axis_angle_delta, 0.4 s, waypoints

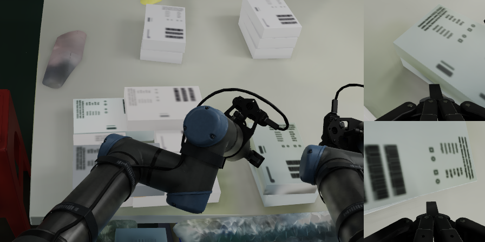R 773 -506 77, 53 24 -81, 84 -17 51, 0. L 768 -332 79, 45 -51 -73, -75 -66 0, 1. Camera 6 0 924, 71 -15 -69, -11 -99 11

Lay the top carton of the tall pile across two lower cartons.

right position: 0.1 1.1 -0.4; rotation: -0.79 -0.60 0.10 0.1
left position: -0.1 -1.1 -1.5; rotation: 0.29 0.90 0.34 0.2; gripper: 0.0
